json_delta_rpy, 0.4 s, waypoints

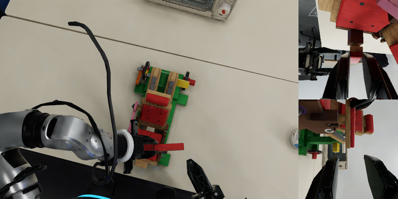R 189 -126 155, 77 63 1, -1 -1 100, 31. L 206 -38 164, 20 -67 -72, 96 28 0, 15. Camera 143 -40 808, 25 6 -97, 23 -97 0

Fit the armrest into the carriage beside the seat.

{"right": {"position": {"x": 0.0, "y": 0.2, "z": -0.1}, "rotation": {"roll": -0.1, "pitch": 0.0, "yaw": 0.1}, "grip": 0.39}, "left": {"position": {"x": -7.4, "y": -0.5, "z": -3.9}, "rotation": {"roll": 0.6, "pitch": 0.7, "yaw": 15.0}, "grip": 0.00}}
